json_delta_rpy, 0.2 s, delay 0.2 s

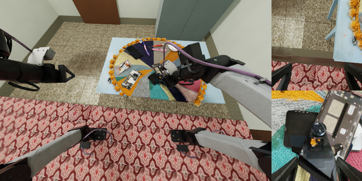R 328 -164 41, 32 28 -90, 67 -74 1, 63. L 272 356 163, 44 -1 -90, 3 -100 2, 86. Camera 88 7 459, 36 3 -93, 2 -100 -2

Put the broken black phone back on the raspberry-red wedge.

{"right": {"position": {"x": -2.8, "y": -0.6, "z": 16.8}, "rotation": {"roll": 0.7, "pitch": -2.5, "yaw": 0.0}, "grip": 0.65}}
